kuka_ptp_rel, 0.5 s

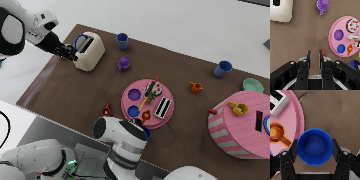R joints 41 8 24 -120 -28 107 142, 283 -2 83, 26 -43 -87, -87 -49 -2, 64. L joints 34 -38 -21 -127 -30 100 16, 428 398 345, 25 -22 -94, 7 -97 24, 21. Camera 151 -4 859, 40 16 -90, 36 -93 -1

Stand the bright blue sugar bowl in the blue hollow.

R: PTP_REL {A1 1.18, A2 9.59, A3 -1.27, A4 14.53, A5 -2.01, A6 -5.83, A7 -0.07}
R: GRIP(24.1)
L: GRIP(20.1)
